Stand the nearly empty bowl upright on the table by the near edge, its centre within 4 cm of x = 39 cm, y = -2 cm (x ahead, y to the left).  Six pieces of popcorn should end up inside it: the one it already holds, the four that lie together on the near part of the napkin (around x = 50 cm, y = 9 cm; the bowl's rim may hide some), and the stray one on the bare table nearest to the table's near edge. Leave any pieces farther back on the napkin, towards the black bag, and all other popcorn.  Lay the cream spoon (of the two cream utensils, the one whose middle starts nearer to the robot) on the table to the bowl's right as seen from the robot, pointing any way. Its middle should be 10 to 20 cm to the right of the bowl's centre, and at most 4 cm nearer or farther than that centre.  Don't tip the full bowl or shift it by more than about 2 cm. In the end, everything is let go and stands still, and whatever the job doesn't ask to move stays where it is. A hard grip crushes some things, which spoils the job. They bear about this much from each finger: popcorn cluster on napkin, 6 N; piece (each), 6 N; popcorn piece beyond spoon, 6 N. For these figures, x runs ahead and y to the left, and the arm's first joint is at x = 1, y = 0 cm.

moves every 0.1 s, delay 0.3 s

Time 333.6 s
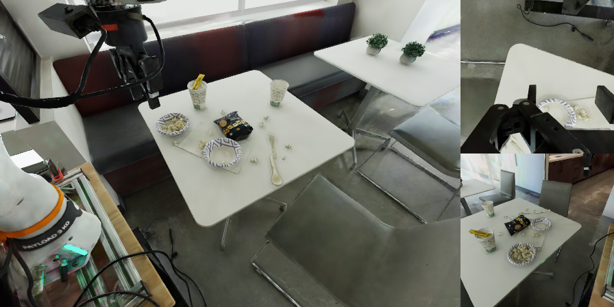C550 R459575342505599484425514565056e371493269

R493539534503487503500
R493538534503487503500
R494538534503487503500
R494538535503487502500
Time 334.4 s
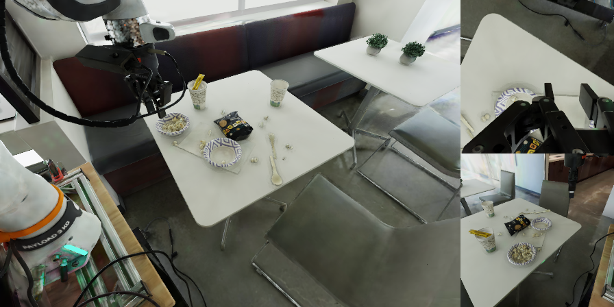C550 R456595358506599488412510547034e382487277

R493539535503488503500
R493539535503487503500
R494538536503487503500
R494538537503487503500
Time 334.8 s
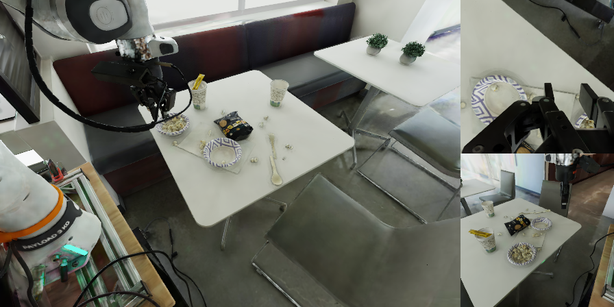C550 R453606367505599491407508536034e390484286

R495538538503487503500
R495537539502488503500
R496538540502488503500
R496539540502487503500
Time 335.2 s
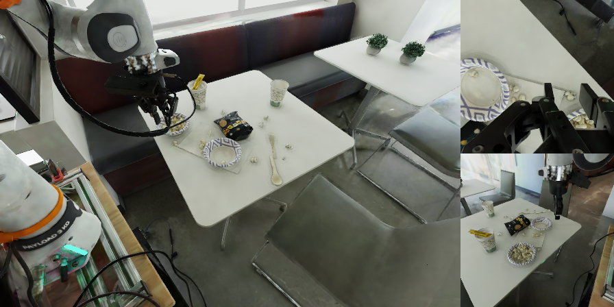C550 R451619377505600494403506523034e399483299

R497539540502487503500
R498541537502487503500
R499542535502487502500
R500540532502488502500
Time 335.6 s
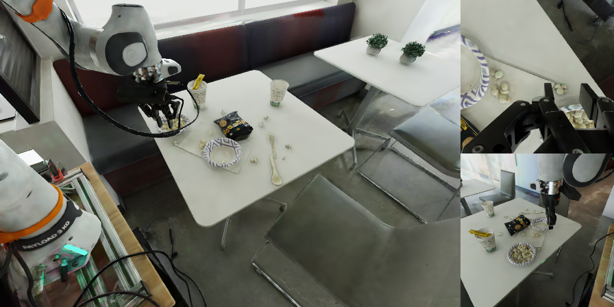C550 R448630386503600496401503512034e407485311

R501531526502490501500
R503527520502491501500
R504523516502491500500
R504521513502492500500
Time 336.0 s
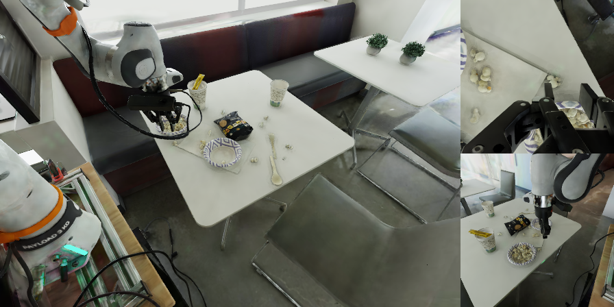C550 R447640392501600497400501503034e414489322

R504518511502493499500
R505515509502494499500
R505513509502494499500
R506511508502495499500
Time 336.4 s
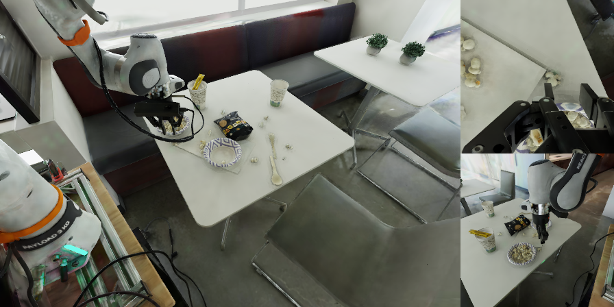C550 R446647396500600498400500496034e419493329

R506510508501495500500
R506510507501495500500
R507509507501495499500
R507506507502496499500
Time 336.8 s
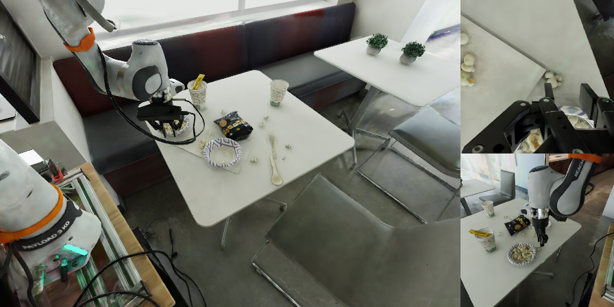C550 R446651396499600499400499493034e420495332

R507503506502497499500
R507501505
R507500504
R507500504
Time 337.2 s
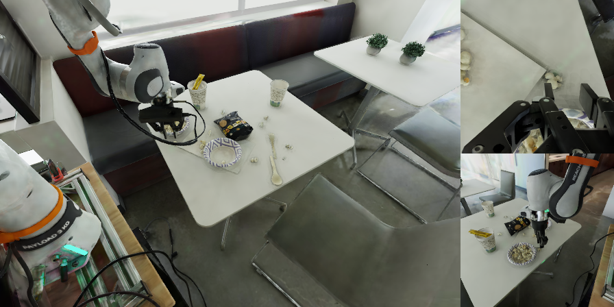C550 R445653397499600499400499491035e422496334

R506500503
R505501502
R502501501
hold
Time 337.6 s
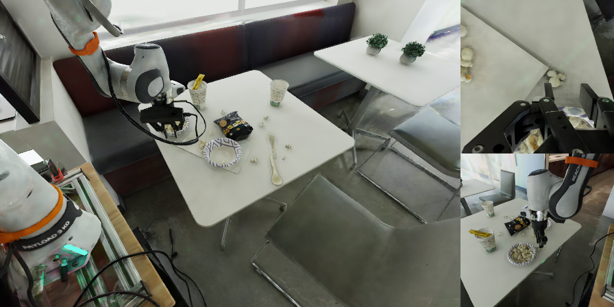C550 R446653398500600500401500490035e422496334

hold
hold
hold
hold
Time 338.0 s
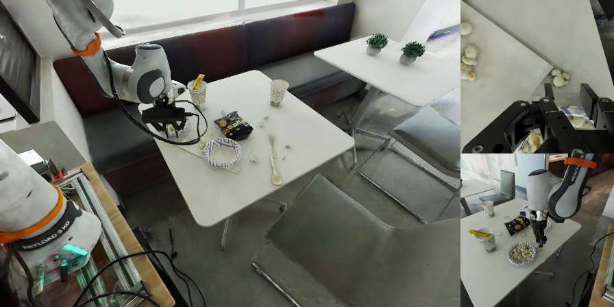C550 R447653398500600500401500489035e423497335

R499505500500493500500
R499511500500485500500
R499517500500480500500
R500519501500479500500
R500516501500484501500
R500514502500490501500
R500512502500495501500
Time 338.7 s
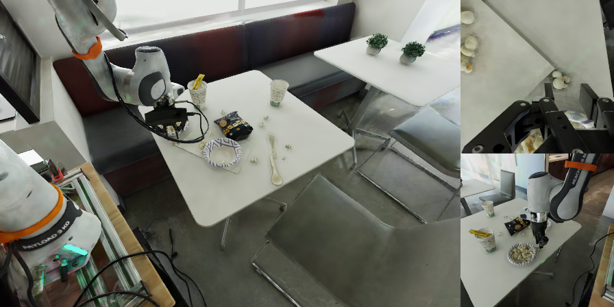C550 R447656398501600500403501475035e424498336

R499510502
R499508502
R499508501
R500508500
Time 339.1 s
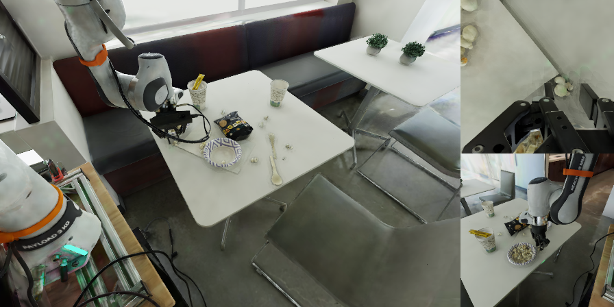C550 R447660398500600500407500464035e427501338

R500507500
R501506500
R501504501
R500502501
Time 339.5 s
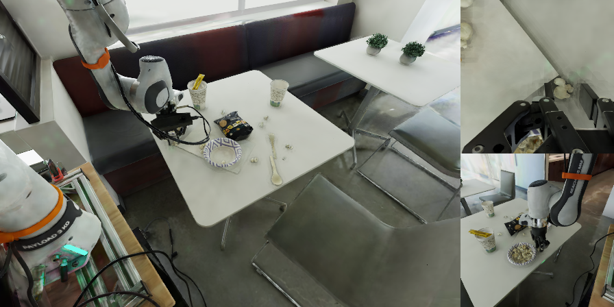C550 R447662398500600500407500464035e428502340

hold
hold
hold
R500500500500501499488
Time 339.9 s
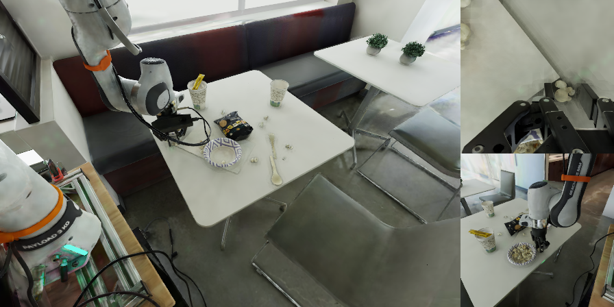C550 R447664398499600500407499463035e428503341

R500500500500501499488
R499500500500501500490
hold
hold
hold
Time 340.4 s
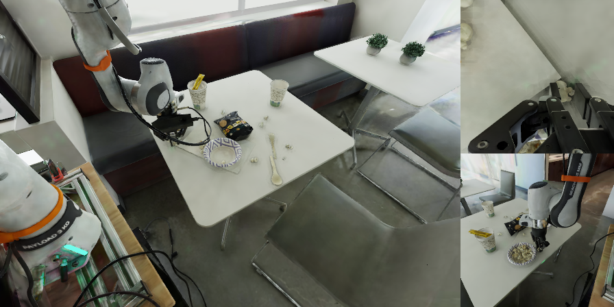C550 R447664398500600500407500463023e428503341

hold
hold
hold
hold
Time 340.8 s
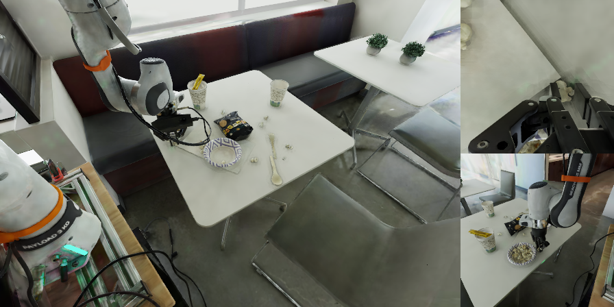C550 R447664398500600500407500464022e428503341

hold
hold
hold
hold
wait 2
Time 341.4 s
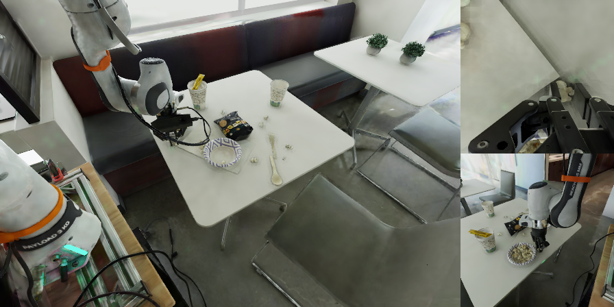C550 R447664398500600500407500464022e428503341

hold
R500493500
R500486500
R500469499
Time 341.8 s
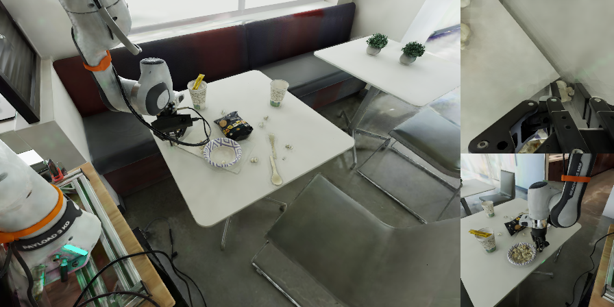C550 R447664398500600500407500464022e428503341

R501453498
R501457495
R500467492
R498480489
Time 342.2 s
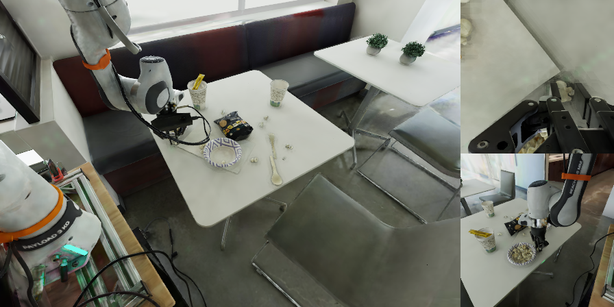C550 R447660400499600501406500465022e427501338

R496490489498498500500
R497495492
R499497496
hold
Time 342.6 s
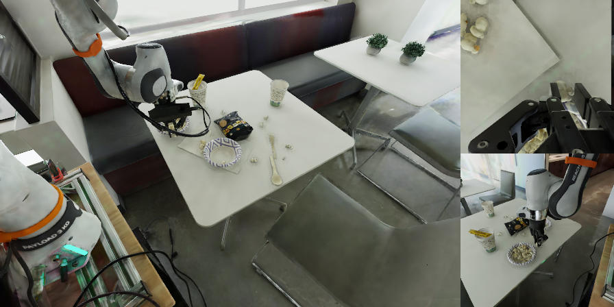C550 R447653399500600501406500465022e425497333

hold
hold
hold
hold
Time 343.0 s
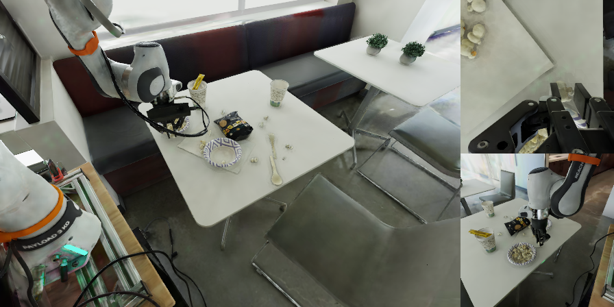C550 R447652397500600500407500464022e423496332

hold
hold
hold
hold
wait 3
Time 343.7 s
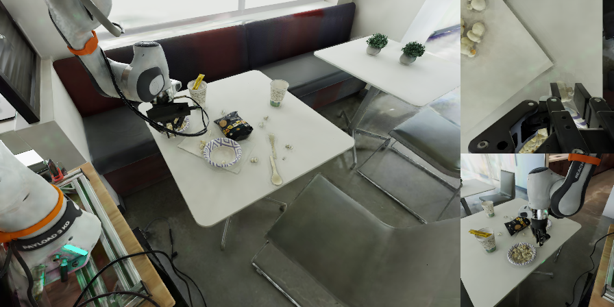C550 R447651398500600500407500463022e423495332

hold
hold
hold
hold
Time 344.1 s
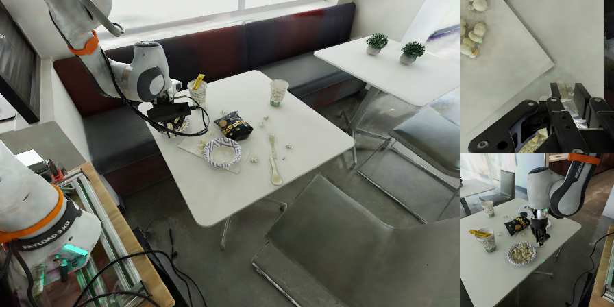C550 R447651398500600500407500464022e423495332

hold
R514500497
R528498493
R527498494
R535498491
R539498490
R543498489
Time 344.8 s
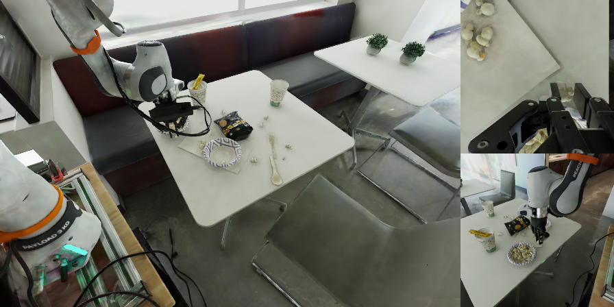C550 R452651397501600500406501465022e424496331

R546500489
R547501489
R546503489
R546505490
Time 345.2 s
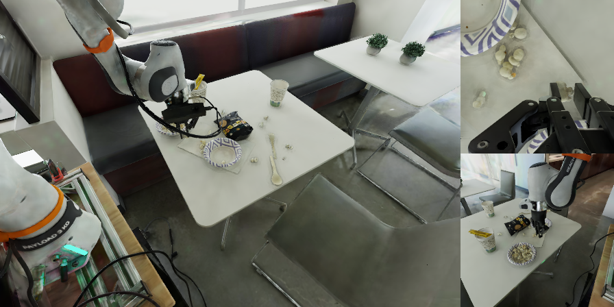C550 R464649394501600500406501465022e428496329

R547505490
R546506490
R545511491
R540516493
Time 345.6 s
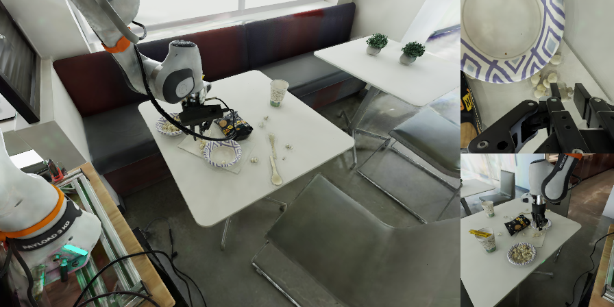C550 R478648390501600500406501465022e432497327

R535519495
R529519497
R520516499
R513516502
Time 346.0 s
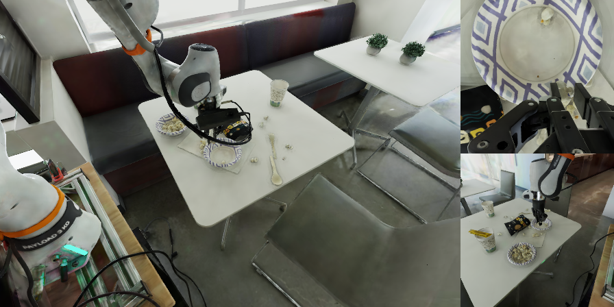C550 R489650387501600500406501465022e437499327

R507517503
R505517503
R504516502
R505516502
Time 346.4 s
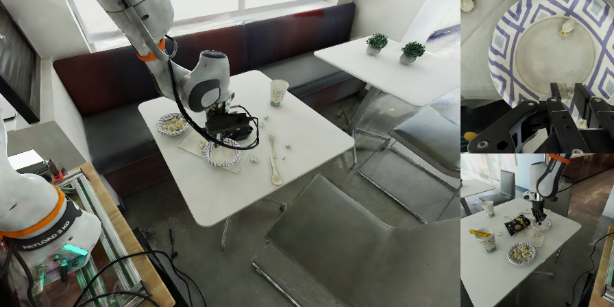C550 R495654386500600500406500465022e442503329

R505515503
R506515503
R506514503
R506511503
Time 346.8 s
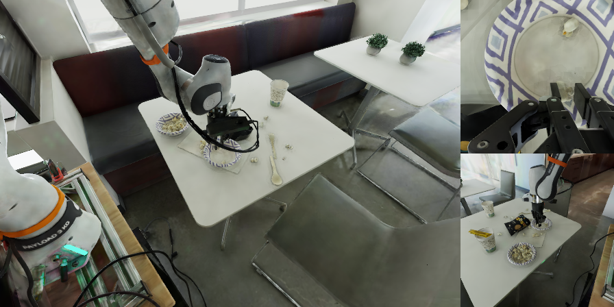C550 R494657386499600499406499465022e444505330

R506508503501498498500
R505506503501498498500
R505505503502498498500
R504505502501498498500
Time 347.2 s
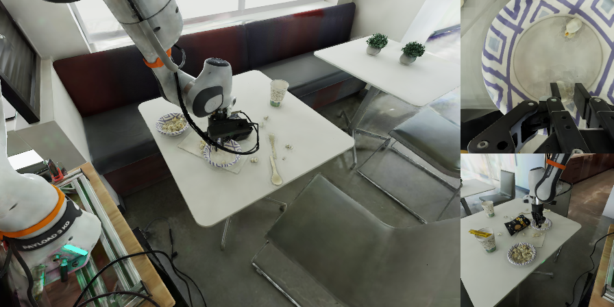C550 R495659387498600499406498466022e445507331

R503504500
R502503499
hold
hold
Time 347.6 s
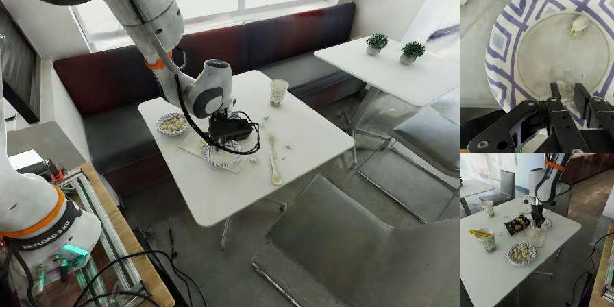C550 R496661387500600500407500464022e446508332

hold
hold
hold
hold
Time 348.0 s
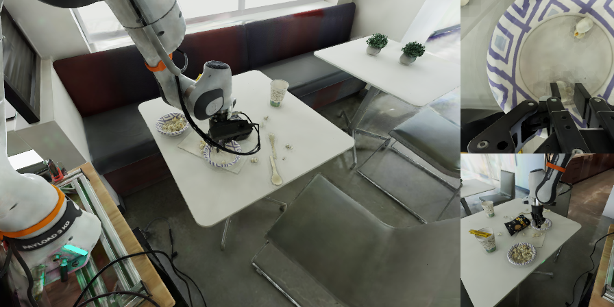C550 R496661387500600500407500463022e446508332

R499499500500500500508
R499499500500500500508
R499499500500500500507
hold
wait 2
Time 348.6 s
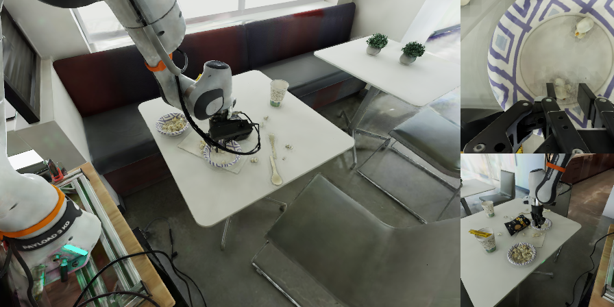C550 R496661387500600500407500463031e446508332

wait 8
R504485498500501500500
R508470496
R521467491500504501500
R530469484499506502500
R536475481499508502500
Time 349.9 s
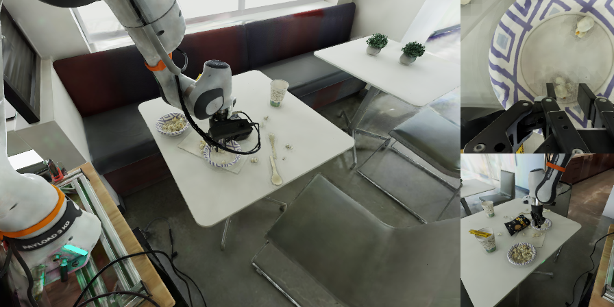C550 R497660388501600500407501463031e446507331

R539486481500508503500
R540494482500508503500
R541500483500508504500
R543504485500507504500
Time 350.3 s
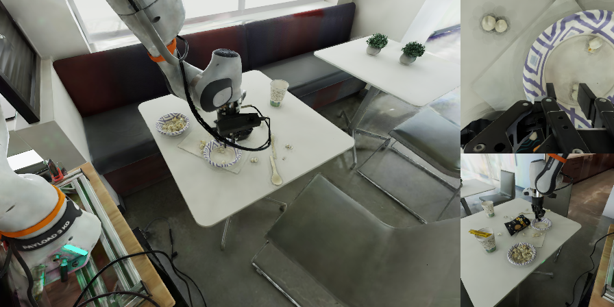C550 R508650383503600500404503471031e445504326

R544507486500507504500
R545508487501507504500
R546510488501507504500
R546511488501507504500
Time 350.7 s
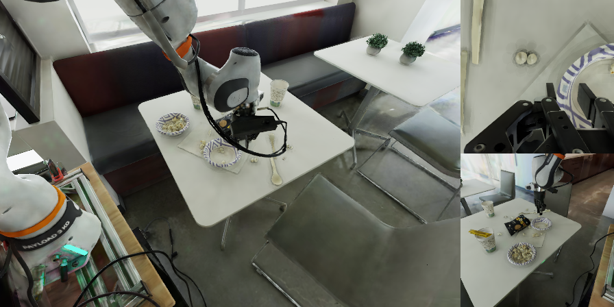C550 R521648377504600499402503480031e449506324

R543511489501506504500
R532511493501504504500
R527513496501503504500
R522514498501502504500
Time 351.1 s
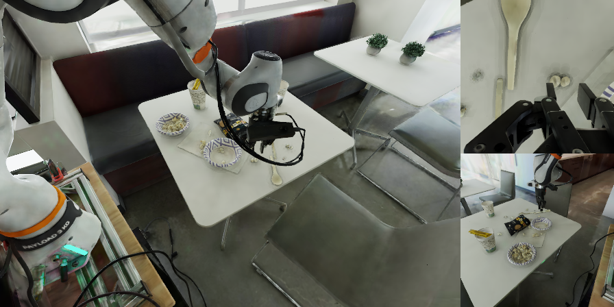C550 R532648372504600499401503488031e453509323

R519514498501502504500
R517513498501502504500
R514512498501502504500
R512511499501501504500
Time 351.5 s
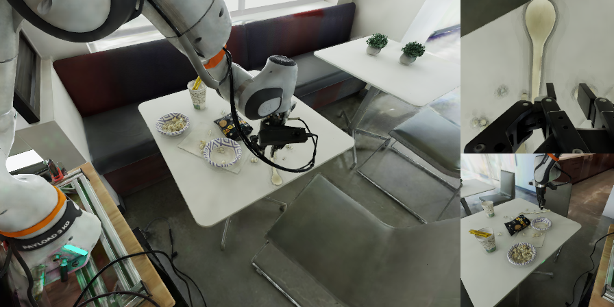C550 R541650369504600499400503493031e457514323

R510510500501501504500
R509510500501501504500
R509510499501501504500
R508510499501501504500
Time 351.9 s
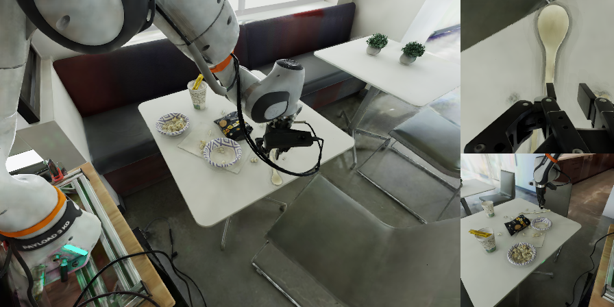C550 R545652368503600499400503495031e460517323

R506509500501500504500
R503508501502500504500
R501507502502499504500
R500506502502499504500
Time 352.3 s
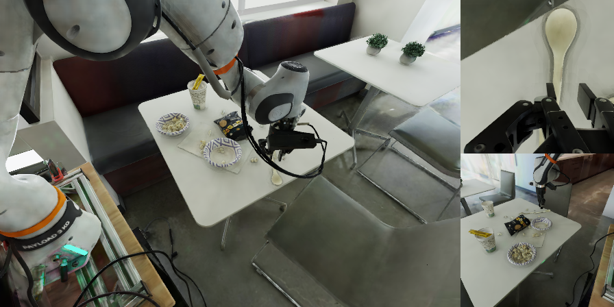C550 R548653367503600499400503496031e461518323

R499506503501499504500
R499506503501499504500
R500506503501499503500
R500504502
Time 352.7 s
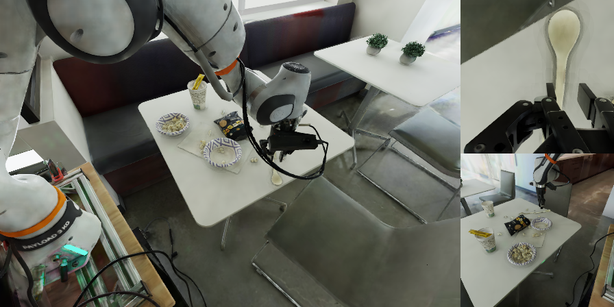C550 R548653367502600499400502497031e462519323

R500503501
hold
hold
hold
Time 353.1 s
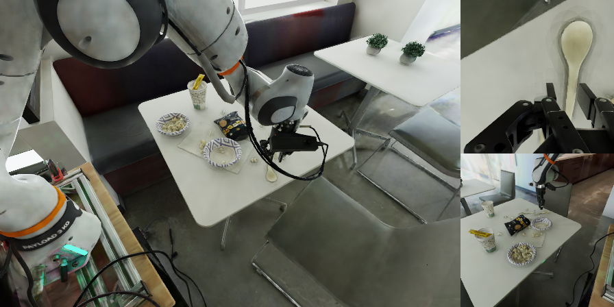C550 R548655368500600500400500496031e462520323

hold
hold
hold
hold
